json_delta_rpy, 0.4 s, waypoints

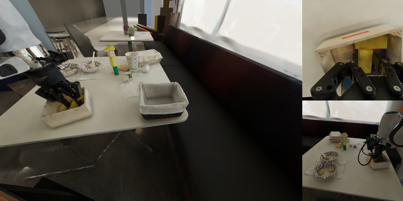R 374 -102 29, 4 -9 -100, 48 -87 9, 42. Camera 190 -488 329, 70 18 -69, 27 -96 3

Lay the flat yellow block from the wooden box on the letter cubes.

{"arm": {"position": {"x": 5.7, "y": 0.5, "z": -2.8}, "rotation": {"roll": -0.1, "pitch": -0.8, "yaw": 0.9}, "grip": 0.48}}
